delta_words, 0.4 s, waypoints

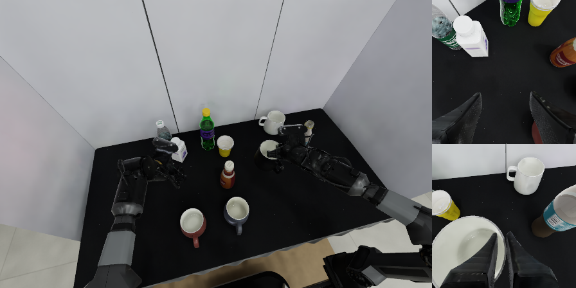R 234 567 371, -9 72 68, 99 1 11, 11. L -147 580 285, 16 89 42, 93 1 -37, 62. Camera 758, 0 82 57, 100 0 0

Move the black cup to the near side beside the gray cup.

R right 34 down 55 near 120 cw 11 tipright 1 close 11 L left 9 up 12 away 66 tipaway 3 ccw 20 open 6
